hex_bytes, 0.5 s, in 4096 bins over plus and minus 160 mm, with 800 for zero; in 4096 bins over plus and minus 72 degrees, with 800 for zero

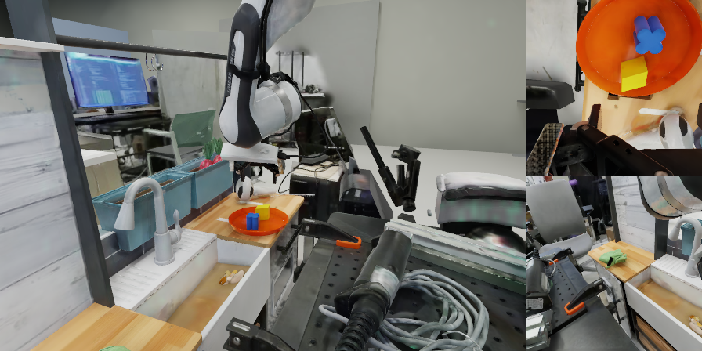R -12 264 826, 7 91 41, -98 -1 19, 89. Camera 518, 0 29 96, 100 0 0

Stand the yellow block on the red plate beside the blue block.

7FE8027FC800800800014
